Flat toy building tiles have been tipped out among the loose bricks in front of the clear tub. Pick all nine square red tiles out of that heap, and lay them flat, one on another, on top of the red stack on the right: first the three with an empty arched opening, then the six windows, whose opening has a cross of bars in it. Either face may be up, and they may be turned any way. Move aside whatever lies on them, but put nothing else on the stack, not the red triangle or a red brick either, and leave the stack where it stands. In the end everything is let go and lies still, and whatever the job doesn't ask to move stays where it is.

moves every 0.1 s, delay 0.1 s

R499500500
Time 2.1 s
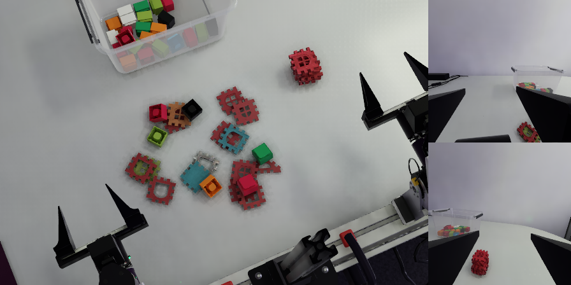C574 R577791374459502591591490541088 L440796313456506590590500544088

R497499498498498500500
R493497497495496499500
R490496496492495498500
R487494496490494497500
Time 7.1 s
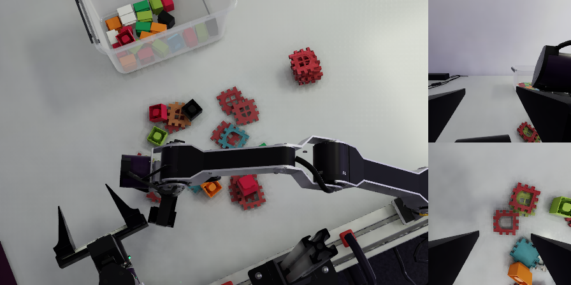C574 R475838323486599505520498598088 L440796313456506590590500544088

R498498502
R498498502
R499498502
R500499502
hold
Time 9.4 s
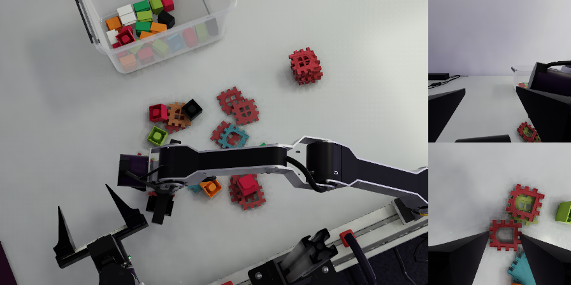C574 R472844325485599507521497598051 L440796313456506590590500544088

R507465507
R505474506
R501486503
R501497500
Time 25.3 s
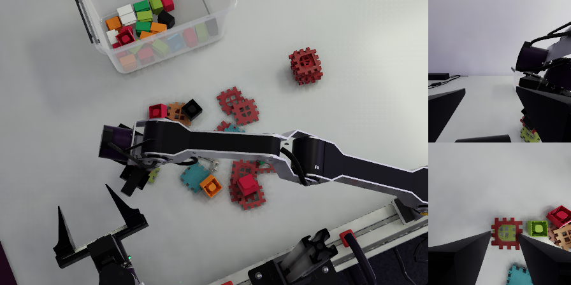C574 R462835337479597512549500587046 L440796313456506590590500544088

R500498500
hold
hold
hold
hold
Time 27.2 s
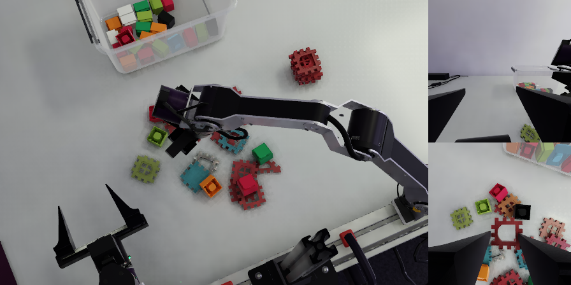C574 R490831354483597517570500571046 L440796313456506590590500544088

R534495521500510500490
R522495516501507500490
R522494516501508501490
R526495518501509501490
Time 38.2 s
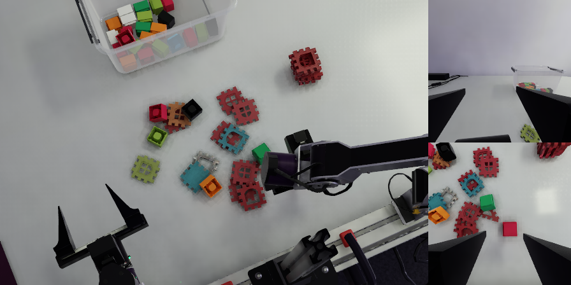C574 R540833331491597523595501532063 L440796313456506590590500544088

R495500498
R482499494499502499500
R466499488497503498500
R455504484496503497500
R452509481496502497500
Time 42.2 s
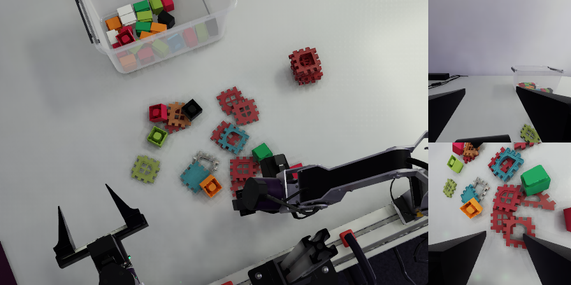C574 R519842319466593514592530526062 L440796313456506590590500544088

R499501502500501480500
R497507504500501486500
R497513506500501491500
R500511506500501494500
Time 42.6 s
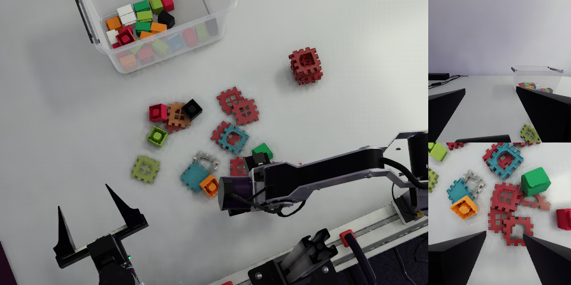C574 R518843320488598513597508525062 L440796313456506590590500544088

R502506503500501497500
R501502502500500499471
R500501502500500500471
R500500501500500500484
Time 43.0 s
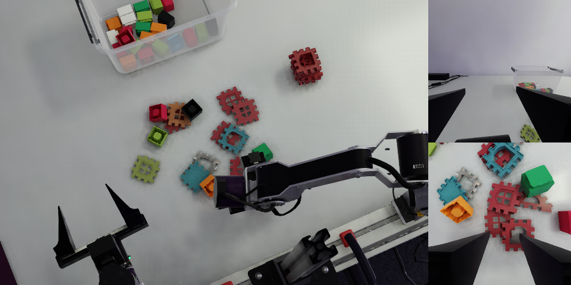C574 R519845320491599513597506524043 L440796313456506590590500544088

R500498501
R500487500
R500477498
R500467505
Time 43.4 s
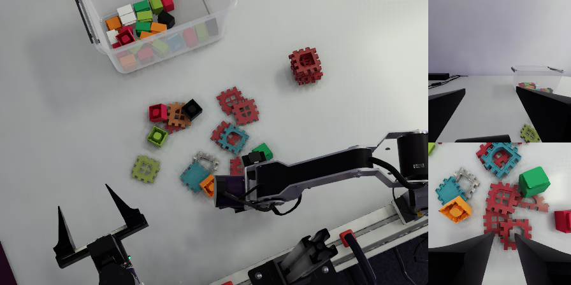C574 R519843320493599513597504524034 L440796313456506590590500544088

R501461512
R500473511
R498486506
R499496501
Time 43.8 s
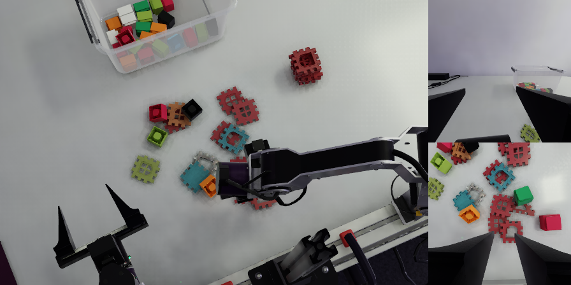C574 R520833323491599513597505524034 L440796313456506590590500544088

hold
hold
R505503499496500501500
R514511495487499504500
R518513495486500505500
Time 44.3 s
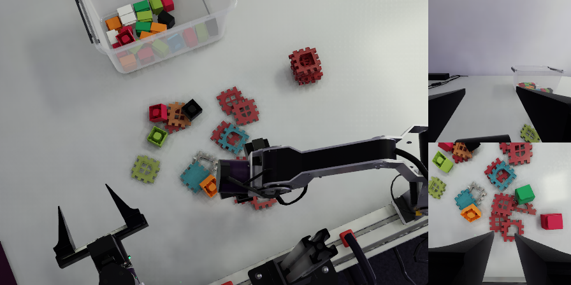C574 R520833322489599508596509525034 L440796313456506590590500544088

R514508501493501502500
R505501502
hold
hold
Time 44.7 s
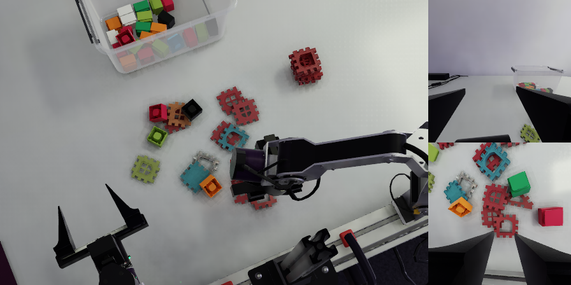C574 R524836321487599498596513524034 L440796313456506590590500544088

hold
hold
hold
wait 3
R502505498500500500530
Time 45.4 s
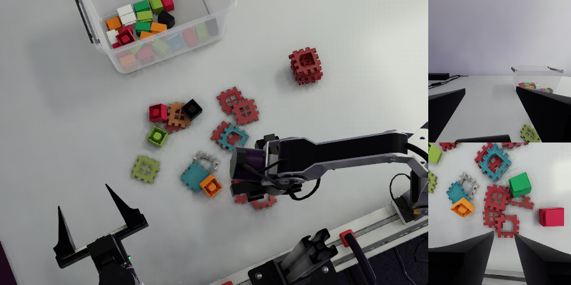C574 R524836321486599498596514524034 L440796313456506590590500544088

R503510496500499499530
R504517496500499498517
R504522497
R504525497
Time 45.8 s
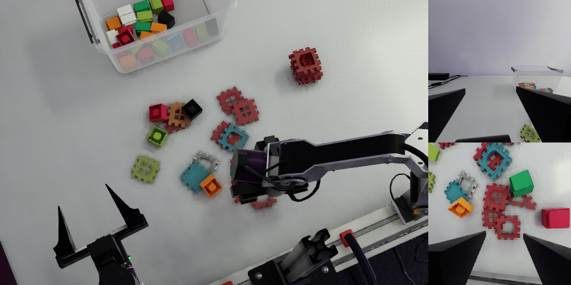C574 R524839321485599498596515524063 L440796313456506590590500544088

R503525497
R502516498
R503509498
R502504499501500499470
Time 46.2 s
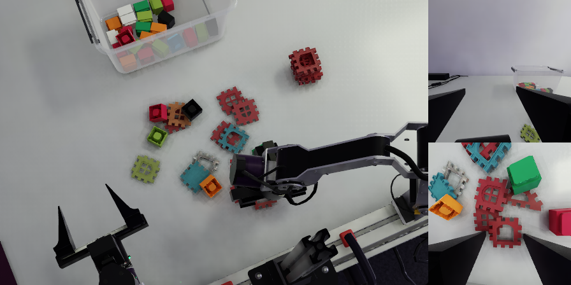C574 R524845320486599498596514525064 L440796313456506590590500544088

R501503499501500499470
R501501498500500499483
R500499499500500499483
R500490499500500499483
R502482499
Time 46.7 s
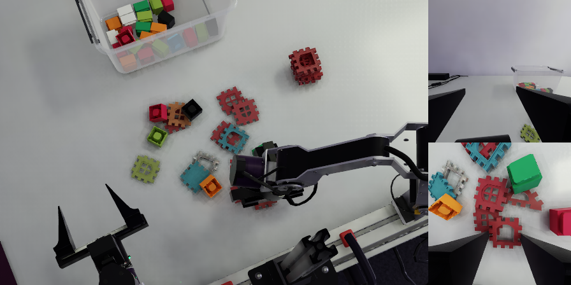C574 R524845320487599498596513524052 L440796313456506590590500544088

R500473506
R500468513
R499478512
R497489507
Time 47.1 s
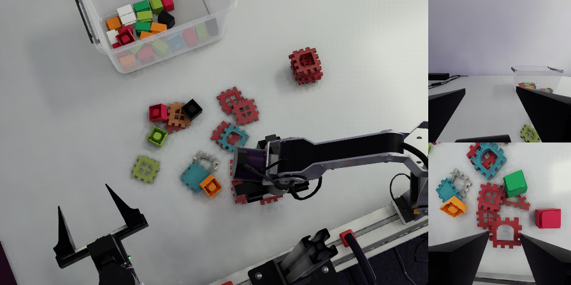C574 R526837323488599499596512525052 L440796313456506590590500544088

R498496502
hold
hold
hold
hold
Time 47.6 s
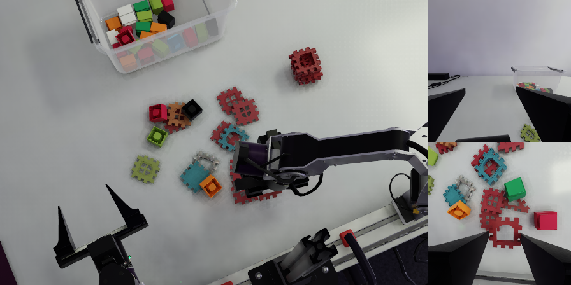C574 R526836323487599499596513525052 L440796313456506590590500544088

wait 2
R505498514
R510495528500500498490
R509495526
R508494527
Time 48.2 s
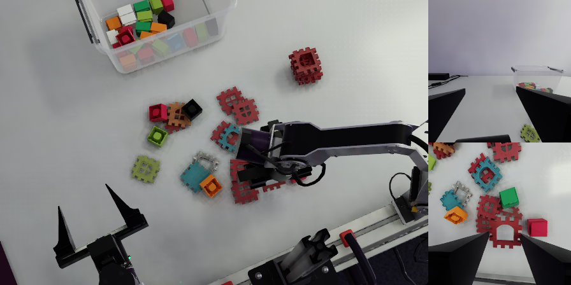C574 R528835329489599498596511526052 L440796313456506590590500544088

R509493532501500499490
R512492538
R508494529
R509494529501502499490
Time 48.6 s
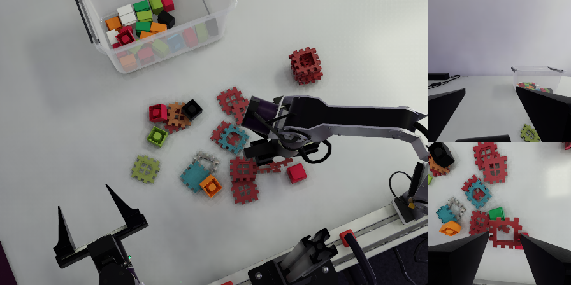C574 R532833341491600499596509527051 L440796313456506590590500544088

R510493533501500498490
R511493538
R509496528500502498490
R510497528500502498490
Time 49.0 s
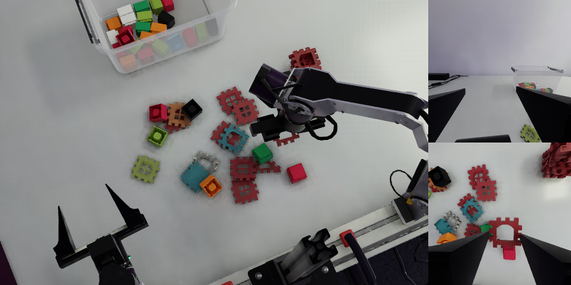C574 R535830351492600500596508529052 L440796313456506590590500544088

R511496532500500498490
R513495538501501498490
R510497529501502498490
R510497529500502498490
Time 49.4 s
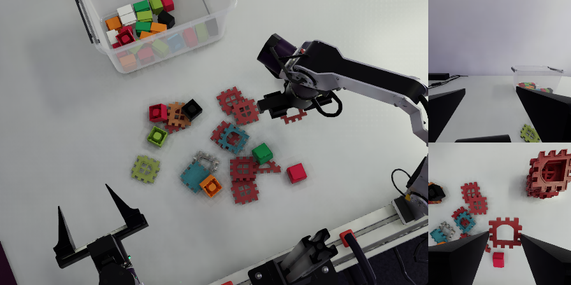C574 R539828364494600500595505529051 L440796313456506590590500544088

R511496532500500497490
R513495538501501497490
R510497528
R510500528
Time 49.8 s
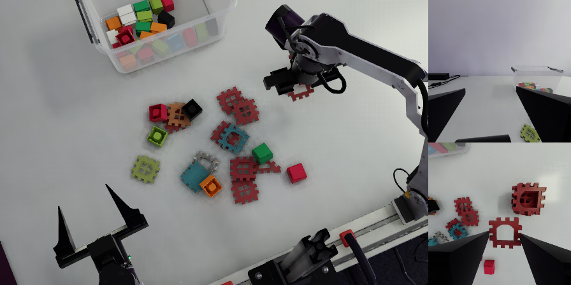C574 R543826374497600500595503531051 L440796313456506590590500544088

R512501532
R513501538500501498490
R511510528
R507519517
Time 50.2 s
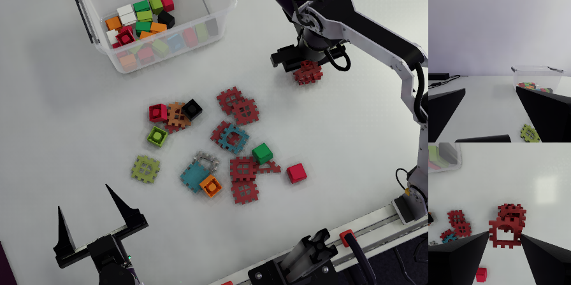C574 R547825387498600501595502531051 L440796313456506590590500544088

R504516507
R503510501
R501505500500500499514
R501503500500500500512
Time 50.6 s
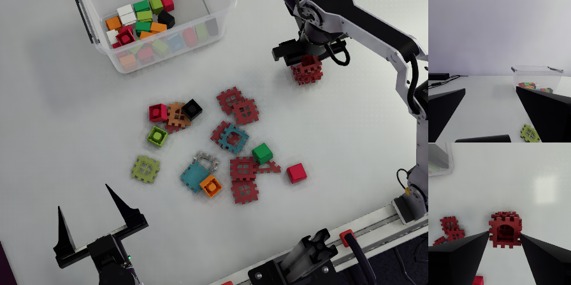C574 R548829389498600501595501530053 L440796313456506590590500544088

R501497500500500499509
R501492500
R498482498
R493473497
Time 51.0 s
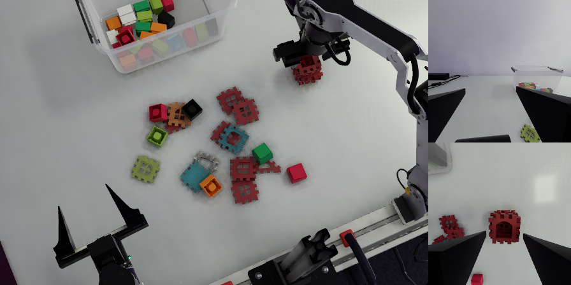C574 R548828388500600499595500530063 L440796313456506590590500544088

R486471493
R479472489
R484483492
R492492497
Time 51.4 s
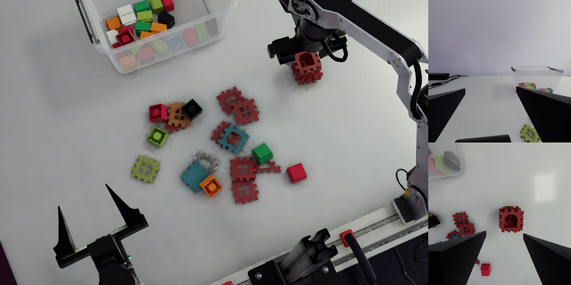C574 R544819385500600499596500529063 L440796313456506590590500544088

R498498499
hold
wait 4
R492503496501499501500
R471516485503498503500
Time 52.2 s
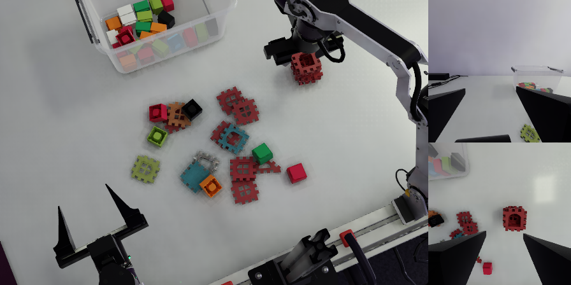C574 R542818385499600500595501530063 L440796313456506590590500544088

R447530469505496505500
R438539450505493505500
R444540443503492504500
R464531453501493502500
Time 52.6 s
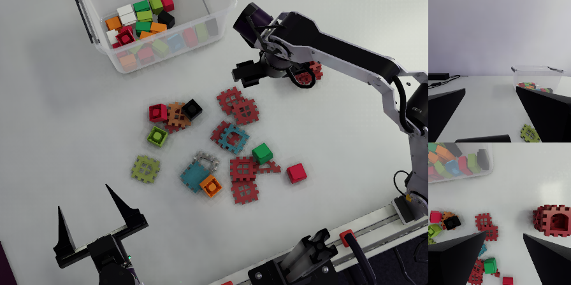C574 R521828372490599509594507532063 L440796313456506590590500544088

R484517475500496500500
R497508492
R500504499
R501503499
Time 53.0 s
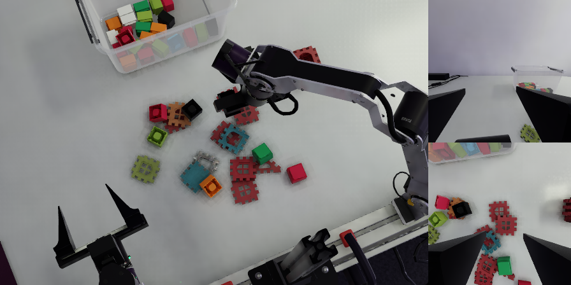C574 R517831366489599509593507535063 L440796313456506590590500544088

R501503499
R501504500
R500503500
R500502500
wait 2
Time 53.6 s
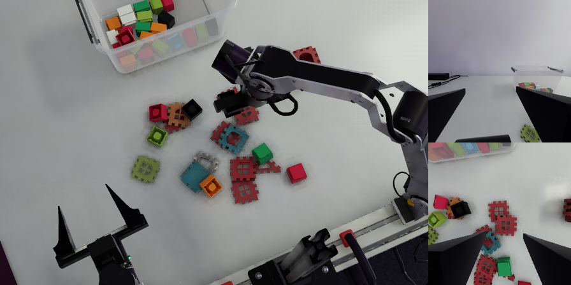C574 R517832366489599509593507535063 L440796313456506590590500544088

hold
R501508499
R501516498
R502527498
R501534498499501499500
R501531499
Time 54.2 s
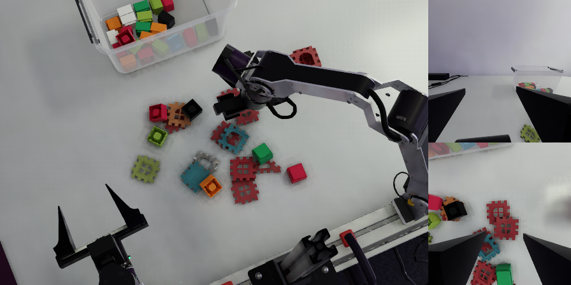C574 R516838366488599509593508535063 L440796313456506590590500544088

R501525499
R500513499
R501505499
R500501500500500500471
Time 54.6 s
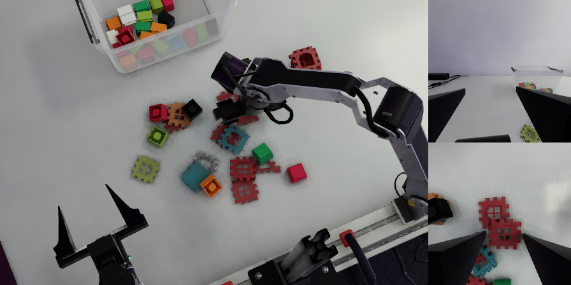C574 R516846366489599509594507534063 L440796313456506590590500544088

R500501500500500500471
R500499500500500500483
R499498500500500500483
R499488500500500500483
R500478500
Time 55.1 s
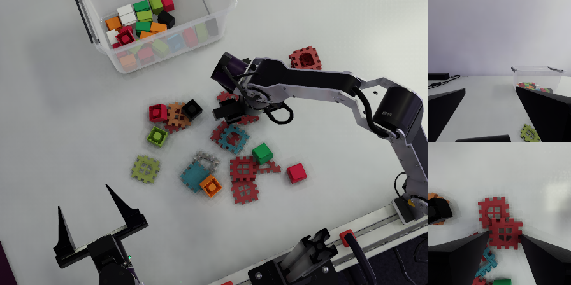C574 R517846366490599508594507534052 L440796313456506590590500544088

R504470506
R507464513
R505474511
R501486507501502502490
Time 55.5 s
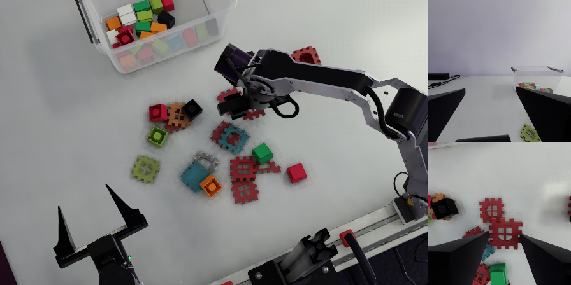C574 R519838367491599508594505535052 L440796313456506590590500544088

R499494502
R500497500
R499497500
R499497500
R499498500
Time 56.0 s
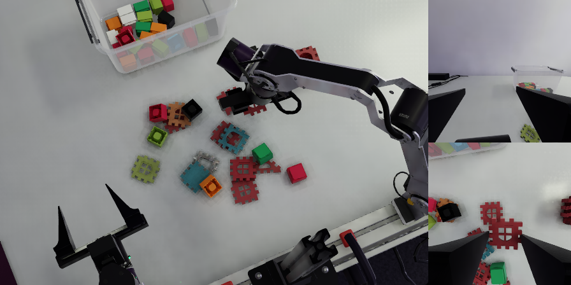C574 R520836368491599509594506534052 L440796313456506590590500544088

hold
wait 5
R509490506498501500490
R517480512497501499490
R527471524498503499490
